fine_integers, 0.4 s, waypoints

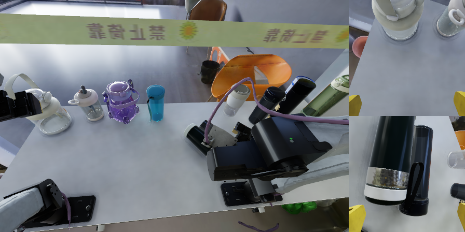R 108 -216 145, 63 -10 -77, 62 -53 58, 94. L 185 378 236, 46 17 -87, 35 -94 0, 93. Camera -95 -5 542, 64 -10 -76, -10 -99 5
10816,-21590,14514,23197,12339,7583,9396,18451,37787,23628,-29118,-5219,-7592,9334

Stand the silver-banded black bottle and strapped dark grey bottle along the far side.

9261,-21038,12514,25369,10901,8898,9438,18403,37764,23624,-29019,-5221,-7694,9440
